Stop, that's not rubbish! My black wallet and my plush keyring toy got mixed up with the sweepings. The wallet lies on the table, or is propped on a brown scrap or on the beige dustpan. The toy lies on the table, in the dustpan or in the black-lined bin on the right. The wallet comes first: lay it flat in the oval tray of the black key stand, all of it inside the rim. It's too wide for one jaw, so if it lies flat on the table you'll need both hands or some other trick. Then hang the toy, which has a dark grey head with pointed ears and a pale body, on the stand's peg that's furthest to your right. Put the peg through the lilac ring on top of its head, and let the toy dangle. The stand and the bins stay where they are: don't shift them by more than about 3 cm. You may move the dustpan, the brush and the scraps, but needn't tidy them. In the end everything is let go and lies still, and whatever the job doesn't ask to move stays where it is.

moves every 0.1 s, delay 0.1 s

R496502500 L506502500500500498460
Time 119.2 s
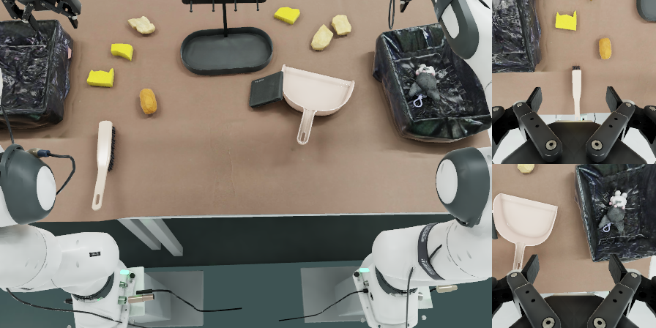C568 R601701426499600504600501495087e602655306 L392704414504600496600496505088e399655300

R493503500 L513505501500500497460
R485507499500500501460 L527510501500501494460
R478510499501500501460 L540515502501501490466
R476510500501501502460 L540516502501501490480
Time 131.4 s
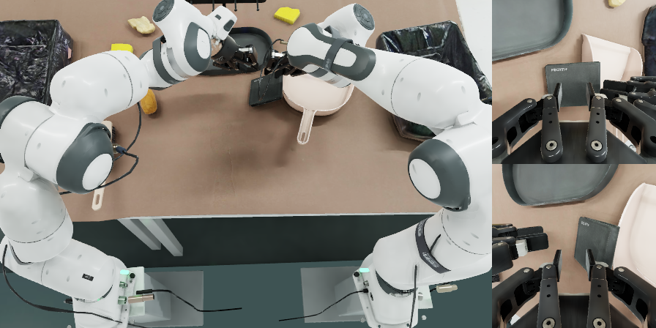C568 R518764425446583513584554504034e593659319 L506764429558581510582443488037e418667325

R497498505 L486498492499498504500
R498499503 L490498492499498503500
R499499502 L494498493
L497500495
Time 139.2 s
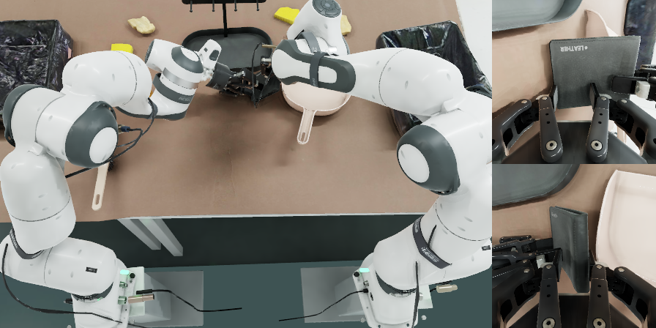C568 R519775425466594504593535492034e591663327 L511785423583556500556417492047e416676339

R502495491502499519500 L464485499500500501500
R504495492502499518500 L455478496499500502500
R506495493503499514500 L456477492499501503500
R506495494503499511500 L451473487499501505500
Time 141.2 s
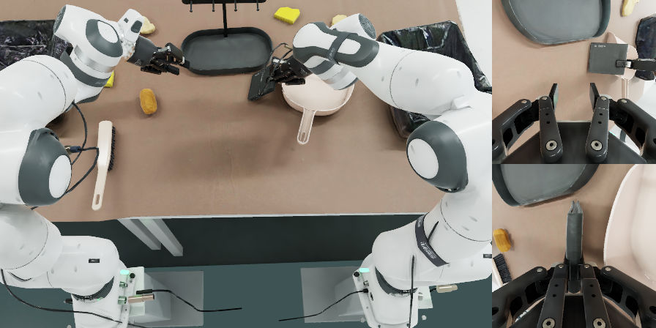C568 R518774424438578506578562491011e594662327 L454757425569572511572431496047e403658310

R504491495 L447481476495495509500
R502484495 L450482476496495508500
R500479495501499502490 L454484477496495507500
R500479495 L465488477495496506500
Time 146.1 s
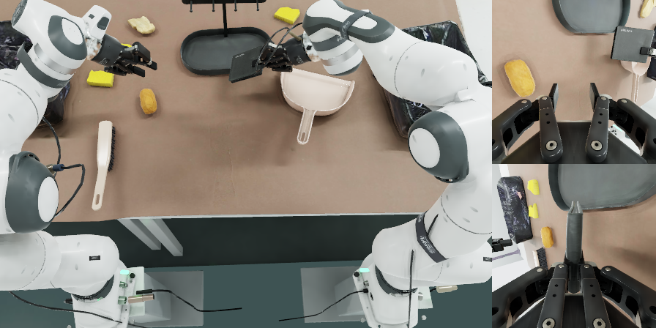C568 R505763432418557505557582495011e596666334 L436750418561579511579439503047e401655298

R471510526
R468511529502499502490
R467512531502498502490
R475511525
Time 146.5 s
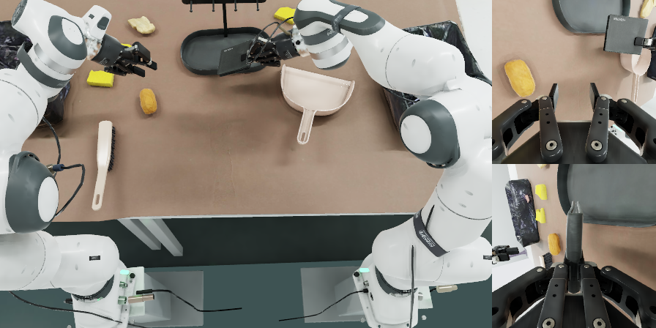C568 R496764438415553504553585496011e595673342 L436750418561579511579439503047e401655298

R477513529501498500490
R480515533501498500490
R481516536501498500490
R482518537500498500490
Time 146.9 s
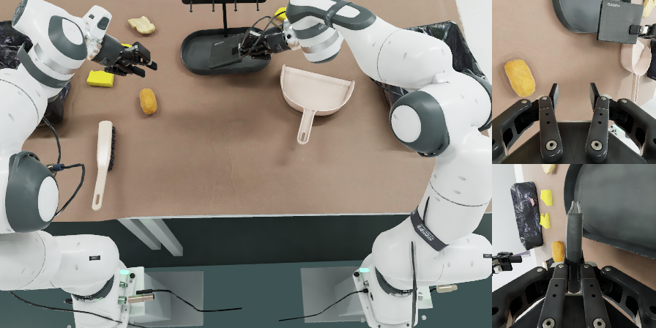C568 R490766446413550503550587499011e593680350 L436750418561579511579439504047e401655298

R485523532
R487526526498498499490
R489527519498498498490
R491526514498499497490
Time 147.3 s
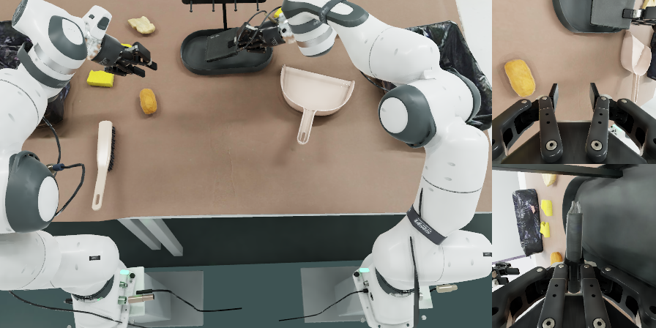C568 R488772454412548502548588500011e592689357 L436750418561579511579439504047e401655298

R492522509498499497490
R493519504498499497490
R494514501498499496490
R495511500499499496490
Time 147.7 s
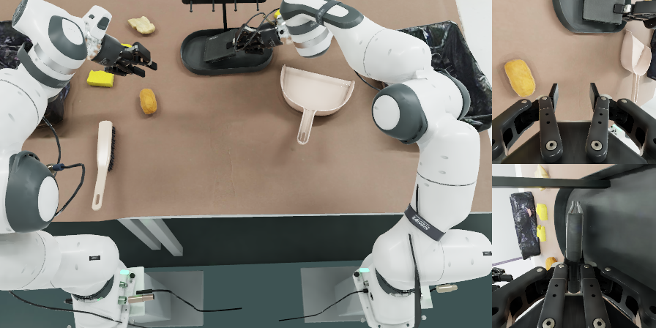C568 R487778457412547502547588499011e591694360 L436750418561579511579439504047e401655298

R496508499499499496514
R496506499499499496509
R498506499499499494517
R499507499499499492508
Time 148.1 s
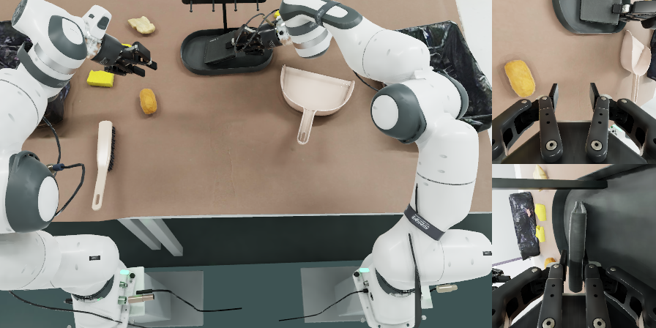C568 R487778457412547502547588499021e590695361 L436750418561579511579439503047e401655298

R501510498500499489515
R503511497500500486507
R505512497500500483511
R507511498501501481505
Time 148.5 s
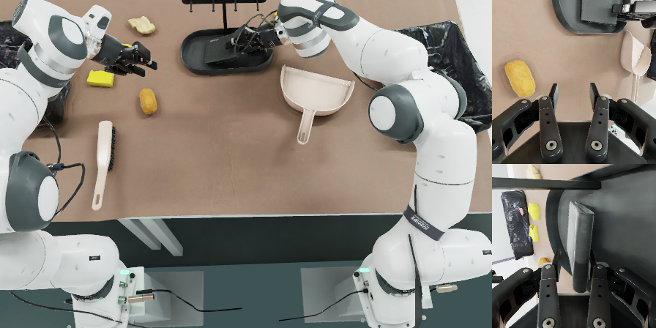C568 R488781457415553500553585501036e589695360 L436750418561579511579439503047e401655298

R509510498503502480506
R510508498504503481500
R513506497503503483500
R515505495503503486500
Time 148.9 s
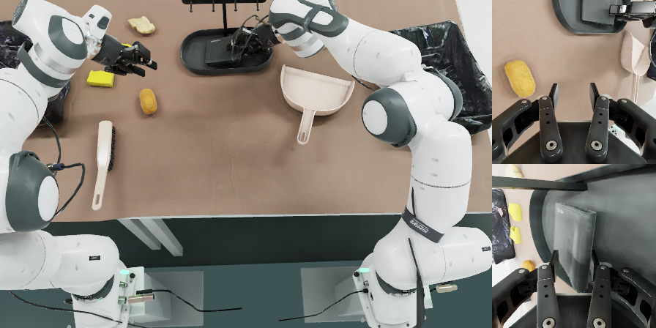C568 R489783457423564503564576504042e585693359 L436750418561579511579439503047e401655298

R515504494502502488500
R516503494501502490500
R516502494500502492500
R515501493500503493500
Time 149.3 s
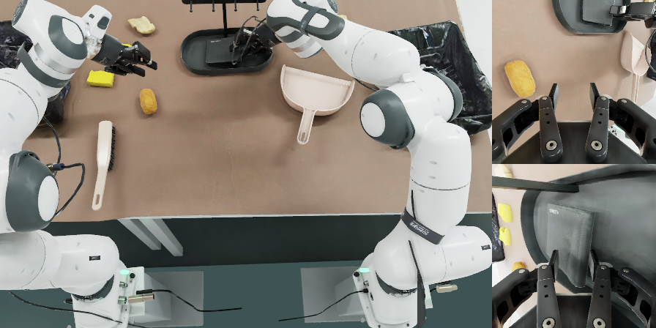C568 R492784458427568504568573505042e585692357 L436750418561579511579439503047e401655298

R513500493500502493500
R512500492500502494500
R512499493500502494500
R510499493500502494500
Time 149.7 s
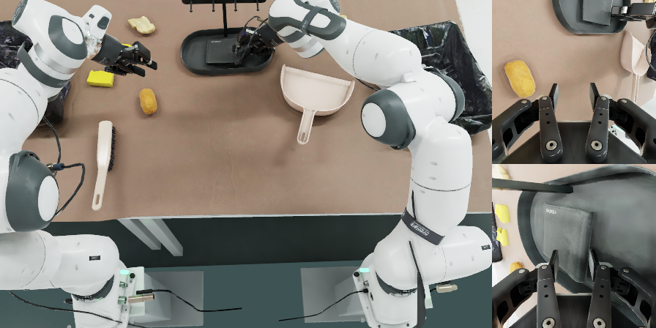C568 R494784458427569504569572505042e585691357 L436750418561579511579439503047e401655298

R509500493500502495500
R508500493500502495500
R507501493500502495500
R507501493500502495500
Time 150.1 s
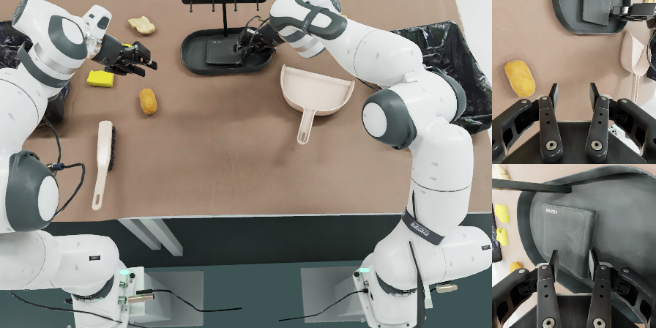C568 R495784458428569504569572505042e585690357 L436750418561579511579439503047e401655298

R507500493500502495500
R506500493500502495500
R506500493500502495500
R506500494500502495500
R506500494500502495500
R506500494500502495500
R506500494500502495500
R506500494500502495500
R506500494500502495500
R504499495500501496500
R502500496
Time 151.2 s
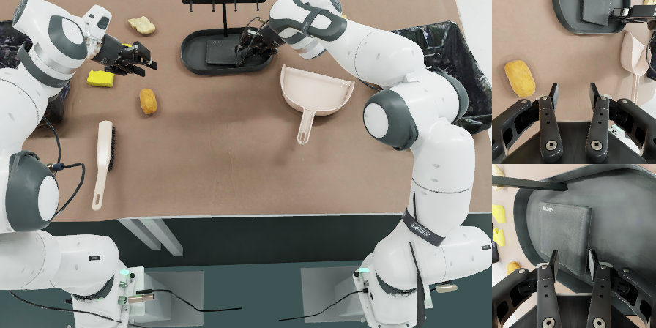C568 R496784456430571505571570504042e585689356 L436750418561579511579439503047e401655298

R501501498
R500503500
R499503500
R499503501
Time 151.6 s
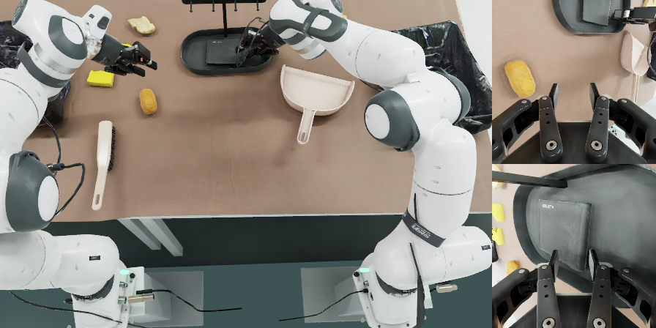C568 R497784456430571505572570504042e585688355 L436750418561579511579439503047e401655298

R499502501
R499502501
R499502501
R499502501
R499502501
R498502501
R498501501
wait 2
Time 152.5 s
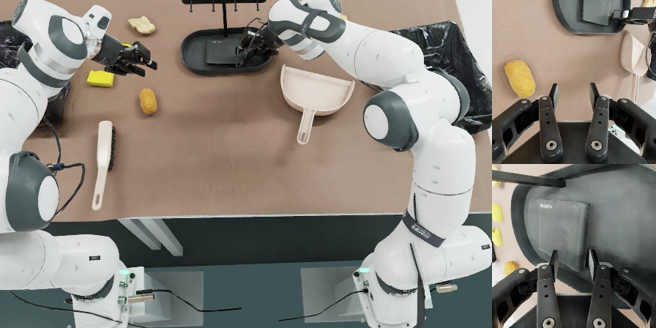C568 R497784456431572505572569504042e585688355 L436750418561579511579439503047e401655298

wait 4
R501496499
R502493498502500500500
R507483493504500499500
R511475487505500498500
R521467476506500497500
